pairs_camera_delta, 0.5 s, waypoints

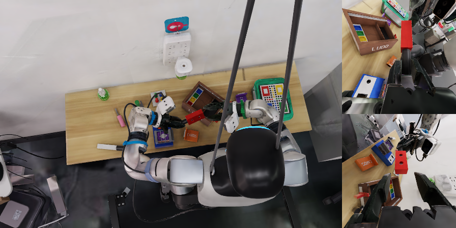R 136 -3 1098, -93 10 36, -33 -68 -65, 48. L 35 33 1108, 89 16 44, 26 61 -75, 17. Camera 1220, 0 -27 -96

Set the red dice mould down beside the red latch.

R: position x=-25 y=+6 z=+11 rotation rx=+0.0 ry=+0.6 rz=+0.4 grip=+1 | L: position x=+0 y=+0 z=+0 rotation rx=+0.1 ry=-0.1 rz=+0.0 grip=-17
